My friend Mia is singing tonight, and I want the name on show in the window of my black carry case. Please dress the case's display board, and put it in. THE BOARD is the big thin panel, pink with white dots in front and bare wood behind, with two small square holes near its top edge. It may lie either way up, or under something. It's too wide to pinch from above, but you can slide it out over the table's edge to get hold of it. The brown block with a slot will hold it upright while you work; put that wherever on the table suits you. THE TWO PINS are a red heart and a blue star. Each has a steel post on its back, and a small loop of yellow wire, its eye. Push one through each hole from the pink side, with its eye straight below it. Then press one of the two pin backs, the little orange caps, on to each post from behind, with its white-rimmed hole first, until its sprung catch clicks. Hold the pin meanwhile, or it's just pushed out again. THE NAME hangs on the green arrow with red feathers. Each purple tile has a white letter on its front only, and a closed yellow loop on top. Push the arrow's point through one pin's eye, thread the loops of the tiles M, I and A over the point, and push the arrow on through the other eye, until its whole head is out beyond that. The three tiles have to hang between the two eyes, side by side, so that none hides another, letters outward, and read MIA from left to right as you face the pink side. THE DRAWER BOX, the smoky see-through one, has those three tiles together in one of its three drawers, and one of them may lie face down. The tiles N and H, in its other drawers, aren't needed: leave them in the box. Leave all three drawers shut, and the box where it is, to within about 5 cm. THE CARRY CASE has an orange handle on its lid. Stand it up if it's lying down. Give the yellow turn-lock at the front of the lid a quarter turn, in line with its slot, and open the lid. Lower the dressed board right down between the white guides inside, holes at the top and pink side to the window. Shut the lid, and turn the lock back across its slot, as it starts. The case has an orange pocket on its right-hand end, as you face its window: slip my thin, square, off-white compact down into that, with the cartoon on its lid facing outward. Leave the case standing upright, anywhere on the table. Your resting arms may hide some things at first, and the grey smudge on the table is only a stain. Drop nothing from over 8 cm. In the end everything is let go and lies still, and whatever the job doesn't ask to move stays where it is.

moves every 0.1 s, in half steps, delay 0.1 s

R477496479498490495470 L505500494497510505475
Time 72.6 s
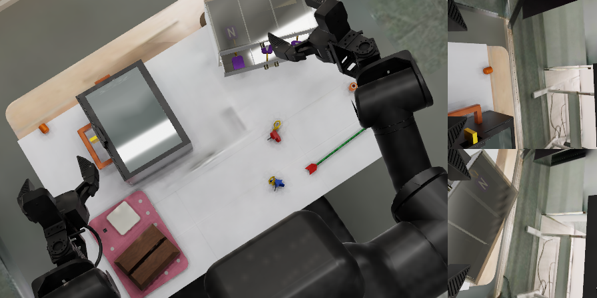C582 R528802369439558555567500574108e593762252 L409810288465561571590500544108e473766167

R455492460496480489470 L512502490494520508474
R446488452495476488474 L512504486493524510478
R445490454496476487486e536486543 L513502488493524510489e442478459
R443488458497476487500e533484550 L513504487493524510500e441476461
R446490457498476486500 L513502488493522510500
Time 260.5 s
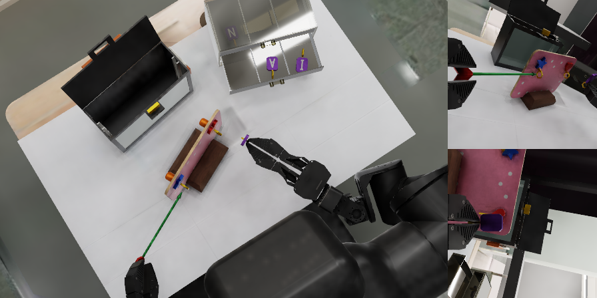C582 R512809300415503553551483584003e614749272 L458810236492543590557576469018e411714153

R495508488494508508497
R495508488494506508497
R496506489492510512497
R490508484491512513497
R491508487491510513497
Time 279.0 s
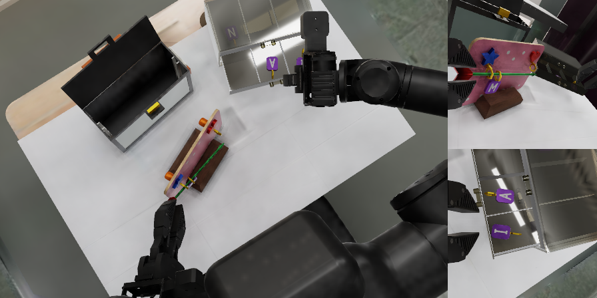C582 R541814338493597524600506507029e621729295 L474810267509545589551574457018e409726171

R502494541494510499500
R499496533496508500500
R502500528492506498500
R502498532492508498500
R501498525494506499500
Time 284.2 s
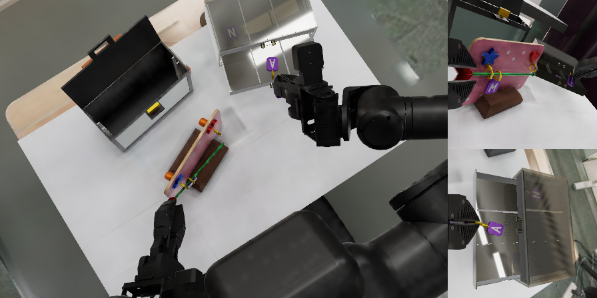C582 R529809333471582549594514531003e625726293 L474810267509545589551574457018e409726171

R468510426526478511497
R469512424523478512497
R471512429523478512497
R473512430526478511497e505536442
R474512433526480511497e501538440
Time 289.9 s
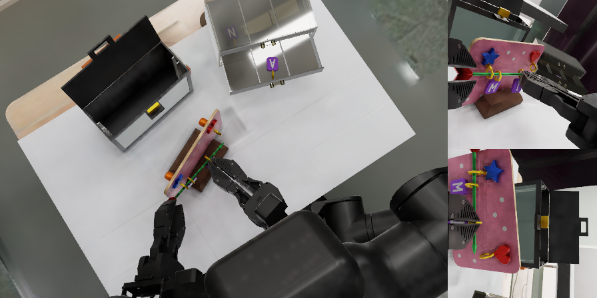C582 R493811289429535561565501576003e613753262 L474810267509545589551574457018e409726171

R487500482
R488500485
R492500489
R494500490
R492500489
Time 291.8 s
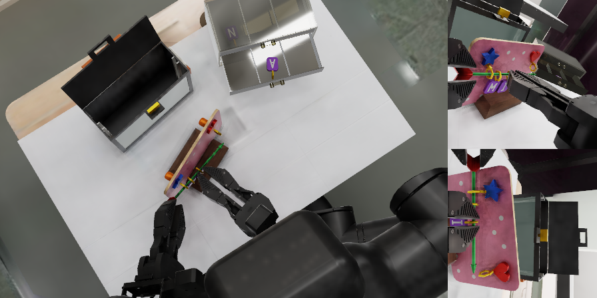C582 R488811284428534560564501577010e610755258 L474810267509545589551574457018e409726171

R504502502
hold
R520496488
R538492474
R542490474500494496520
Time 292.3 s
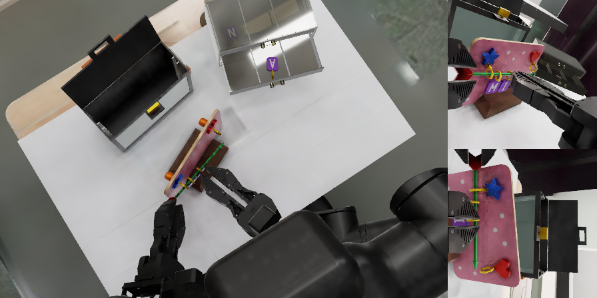C582 R491810283428534560564501577010e612754259 L474810267509545589551574457018e409726171

R539492486502488492520
R532492512506478488515
R529496526509472482506
R527492540512470481500
R524490541512470481500
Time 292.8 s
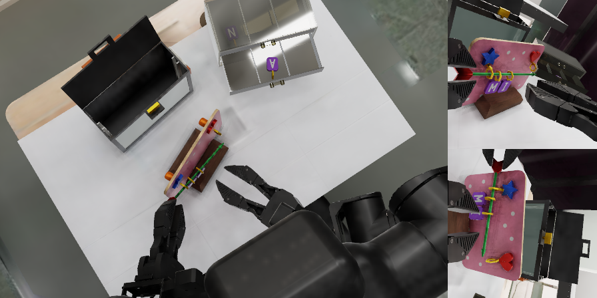C582 R499809283422541548550492586029e622744268 L474810267509545589551574457018e409726171

R523490543512468481500
R523488543512468481500
R524488546512470481500
R523490543512470481500
R523490543512468481500
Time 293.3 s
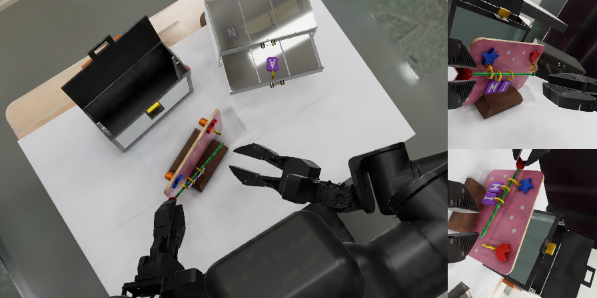C582 R506808292419551529520478595029e628728286 L474810267509545589551574457018e409726171

R525490544512468481500
R524490546514470482500
R525492544511470483500
R525490544511470483500
R525490548514470482500
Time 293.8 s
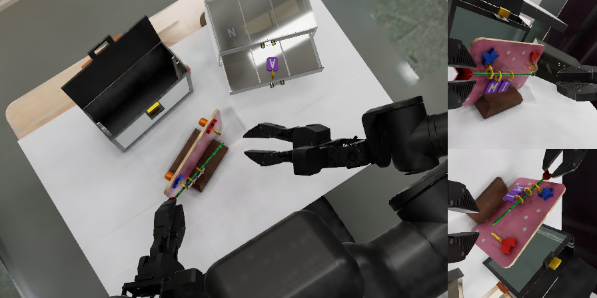C582 R513807300423563510487470594029e630713296 L474810267509545589551574457018e409726171

R526492547514470482500
R525492548512470481500
R525492548512470481500
R522490549514470482500
R521492547514470482500
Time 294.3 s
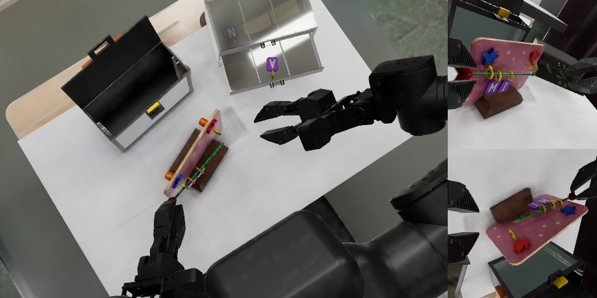C582 R520806309435576495456467583029e629704300 L474810267509545589551574457018e409726171

R519492548513470484500
R518494549511470483500
R513496549511470483500
R507498548513470484500
R504500549513470484500
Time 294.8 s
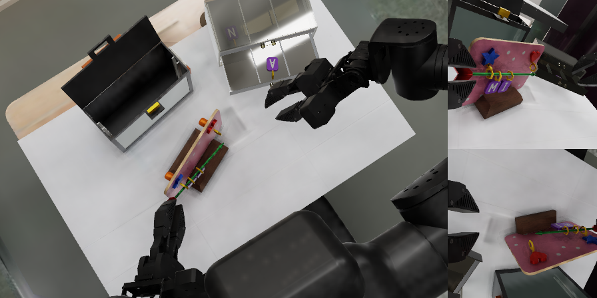C582 R526806319452587486428471563029e627705302 L474810267509545589551574457018e409726171

R501502547510470485500
R498504548510470485500
R493506548511470483500e459562511
R491508549511472483500e451560513
R485508546510472485500
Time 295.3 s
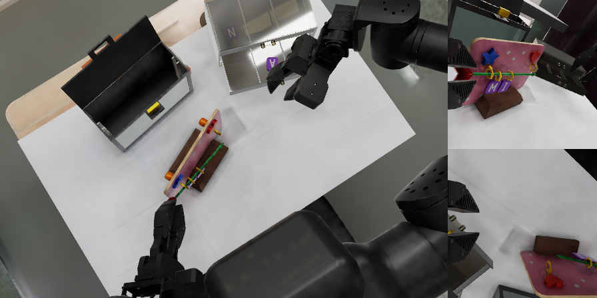C582 R529809329473595482409481537029e619717305 L474810267509545589551574457018e409726171

R487510547510470485500
R487512543509472487500
R489510539508476488500
R491506531507482490500
R491502518503490495500
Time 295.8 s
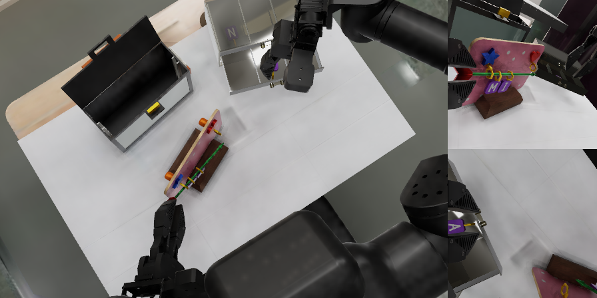C582 R527812339491598486401492512029e605726309 L474810267509545589551574457018e409726171

R494504512502492496500
R495506513503490495500
R495504513504488493500
R495504515504490493500
R495504515504490496500
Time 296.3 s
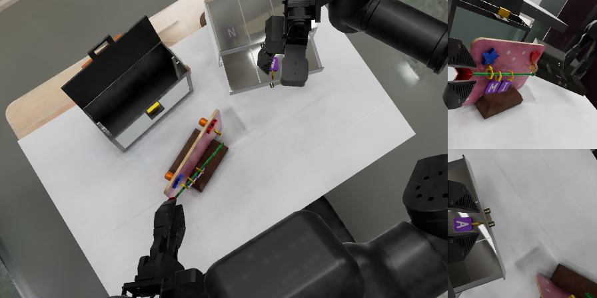C582 R527813343497599487400498503029e599727312 L474810267509545589551574457018e409726171

R495504515504490496500
R497502510502494496500
R496500503
hold
hold
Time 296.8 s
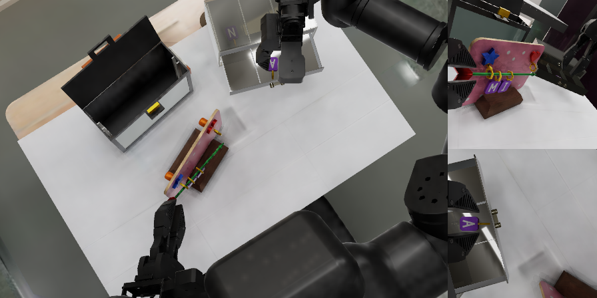C582 R527814345501599489400501498029e595728313 L474810267509545589551574457018e409726171

hold
R496512498500500500482
R495524497500500500482
R497528496500500500486
R500528496500500500495
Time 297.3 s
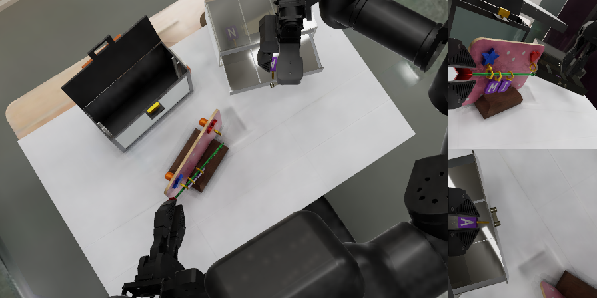C582 R526817345501599490400500498015e594729313 L474810267509545589551574457018e409726171

R503524495
R501518494
R500516496
R502516496
R502510496500500500488
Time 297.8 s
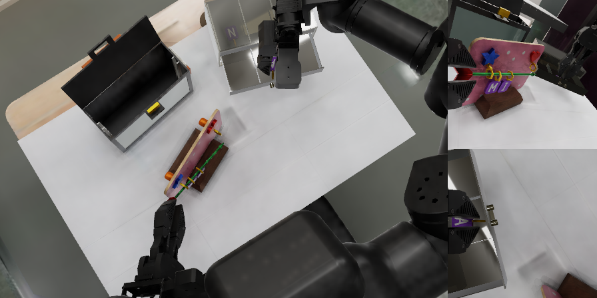C582 R526821345501599490400500498012e592730312 L474810267509545589551574457018e409726171

R501504498500500500488
R501502498500500500493
hold
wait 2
R500476500
R500452500
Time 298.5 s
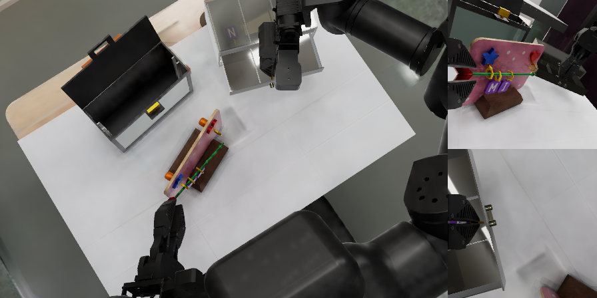C582 R526822344501599490400501498003e593730312 L474810267509545589551574457018e409726171

R500436504
R499434506
R497460505
R497484505
hold
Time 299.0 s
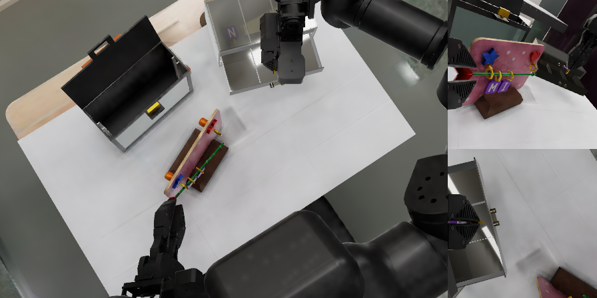C582 R526810344501599490400500498003e597727313 L474810267509545589551574457018e409726171

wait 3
R496496491495514509497
R489492477492526516497
R497496470491532518497
R495496466490532520497
R497496467489530517497
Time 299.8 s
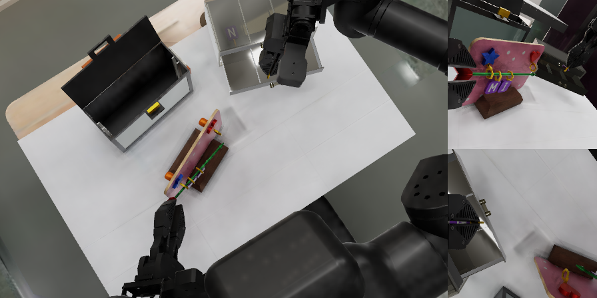C582 R523808340486598486402489517003e605725310 L474810267509545589551574457018e409726171

R497496467489530517497
R494496468490532520497
R498498468491532518497
R498498465489530517497
R498498465489530517497
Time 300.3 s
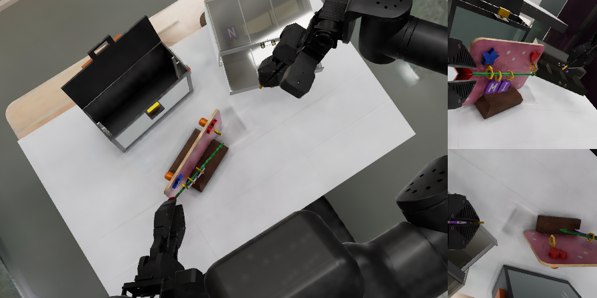C582 R520806333464592485415474546003e618720304 L474810267509545589551574457018e409726171

R498498465489530517497
R498500465489530517497
R498500465489530517497
R498502465489530517497
R498504465489530517497
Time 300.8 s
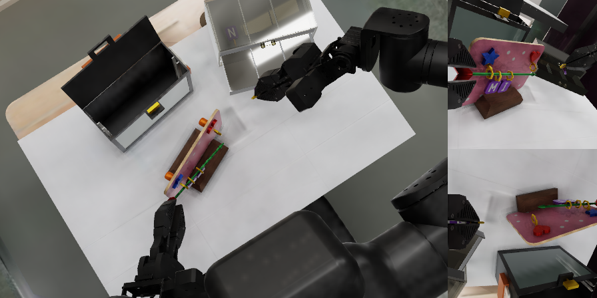C582 R518804326444582490438466570003e626713300 L474810267509545589551574457018e409726171

R498506463489530517497
R498506463489530517497
R497506462489530517498
R497510462487530516498
R497510462486530518498
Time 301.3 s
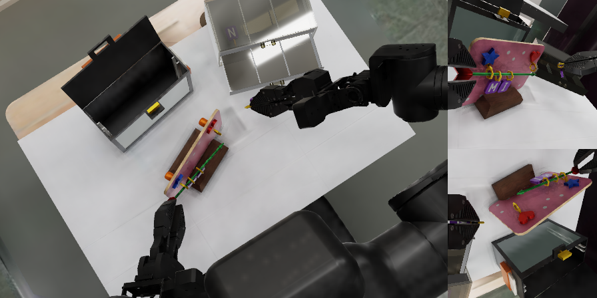C582 R515804319429571502467464587003e630708298 L474810267509545589551574457018e409726171

R495510462488530519498
R494512459488530519498
R491510460487530521498
R491510460487532521498
R492514462486532518498e510554449
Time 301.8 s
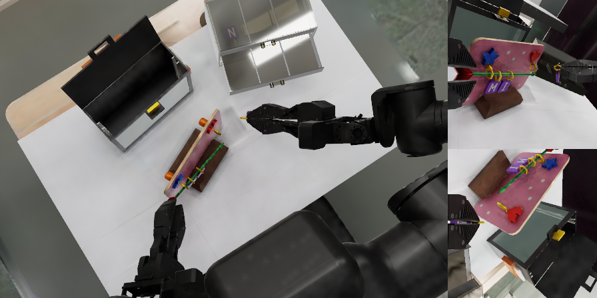C582 R513805312420558519500469595003e631714293 L474810267509545589551574457018e409726171

R492516462486532518498e508560439
R494512468487532521498
R494514468487532521498
R494516468488532519498
R491514464488532519498
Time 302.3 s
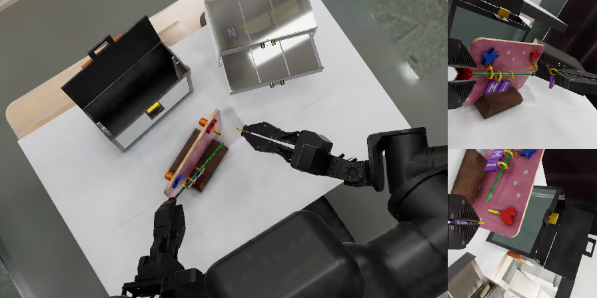C582 R511807305419546537532481593003e632728279 L474810267509545589551574457018e409726171

R494514468490530520498
R494512472492526516498
R496514478492520512498
R497506485495510506498
R499506488496510504498
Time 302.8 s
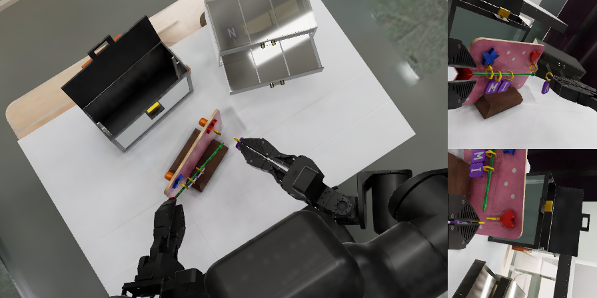C582 R509810299423538551553493584003e628739264 L474810267509545589551574457018e409726171

R499504488496514507498
R496508482495516511498
R496510482495516511498
R497508487495510506498
R500504491
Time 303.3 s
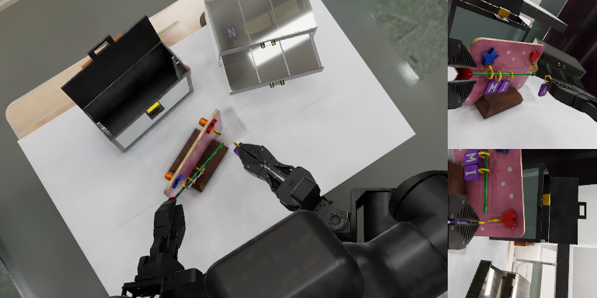C582 R508811296427535559563500578003e625744257 L474810267509545589551574457018e409726171

hold
hold
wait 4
R490502506
R481504511
R480504512
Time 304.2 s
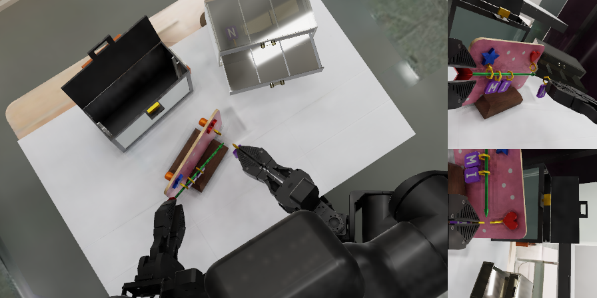C582 R507811296427535559564502577003e625745256 L474810267509545589551574457018e409726171

R485504512
R487504509502502501498
R487504509
R487504507
R487504507
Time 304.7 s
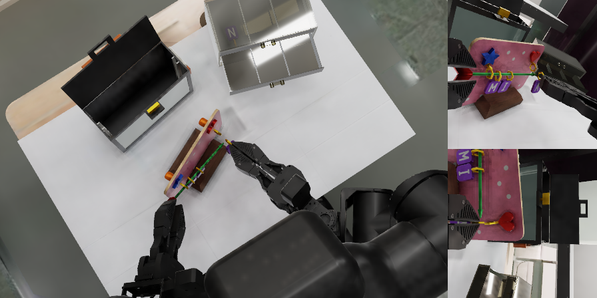C582 R504812298428534560564502576003e622747256 L474810267509545589551574457018e409726171

R488506505
R492504503
R497502501
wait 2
R498504499
R496504500499498497498
R496504500
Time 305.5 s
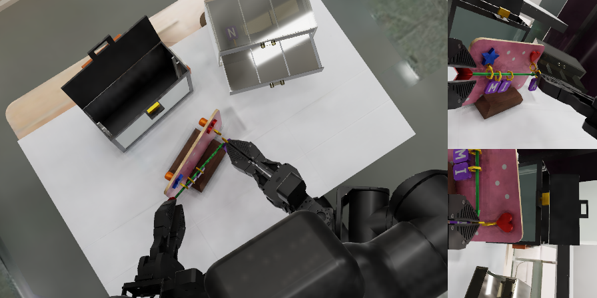C582 R502812299428534560564501577003e620748256 L474810267509545589551574457018e409726171

R496500500
R495502497
R492502494
R491502491
R491502491
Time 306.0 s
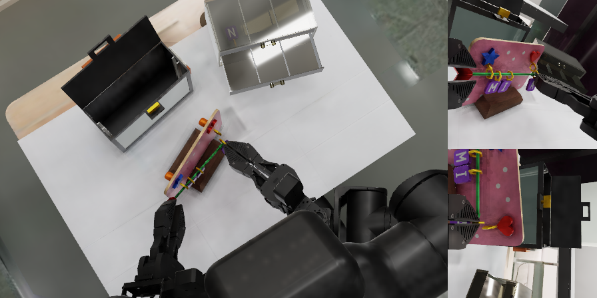C582 R501813298428535560564501577003e620749256 L474810267509545589551574457018e409726171

R491502491
R491500491
R491500491
R491500491
R488500487
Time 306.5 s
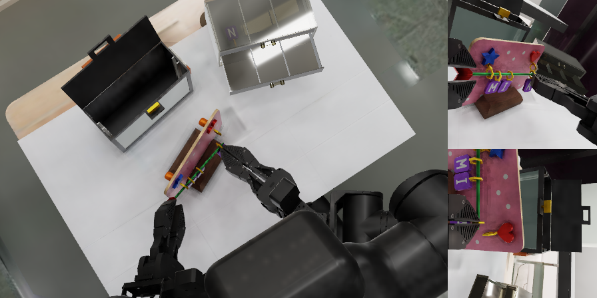C582 R499813296428535560564501577003e618750254 L474810267509545589551574457018e409726171

R486500484
R485500481
R484502483
R487502487
R488502487
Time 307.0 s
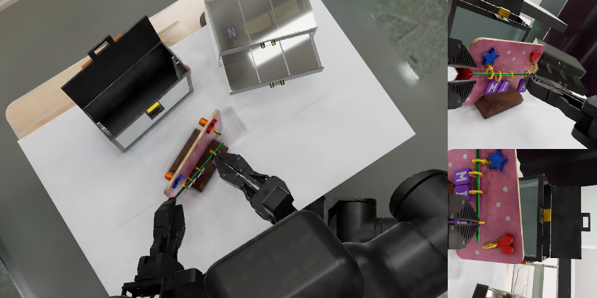C582 R496813292428535560564501577003e616751252 L474810267509545589551574457018e409726171

R490502488
R490502488
R489502490
R491502491
R496502496
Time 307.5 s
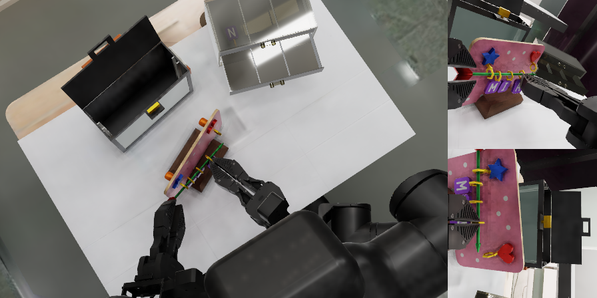C582 R493813289428535560564501577003e615752251 L474810267509545589551574457018e409726171

hold
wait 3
R500500500500498500514
R500500500500498500507
R502500501500500500505
hold
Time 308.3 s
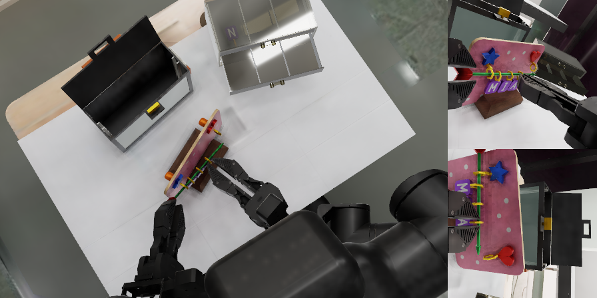C582 R493813289427535559563501577009e615753251 L474810267509545589551574457018e409726171

hold
hold
hold
hold
R517494488
R532488476
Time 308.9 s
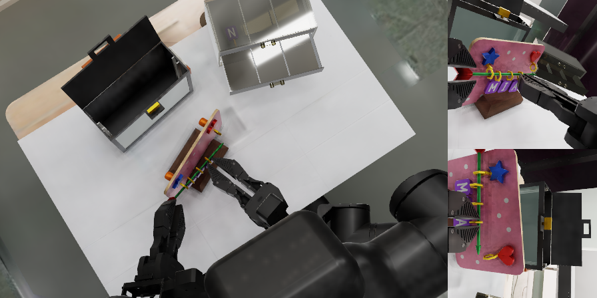C582 R493813289427535559564501577009e615752250 L474810267509545589551574457018e409726171

R546496481496504498500
R548502493495508497500
R545510525492514494500
R544518549489518490500
R538516557490518493500
